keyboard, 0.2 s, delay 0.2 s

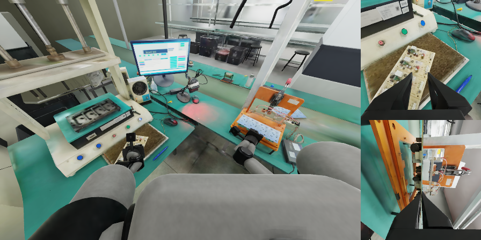R 429 517 404, 67 16 72, 12 -99 11, 2. L -257 586 347, -22 59 77, 97 7 22, 35. Base. Camera 640, 0 72 70, 100 0 0

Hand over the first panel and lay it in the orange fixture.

R> a3 f6 s4 x2 L> a3 f5 s7 k1 q3 l1
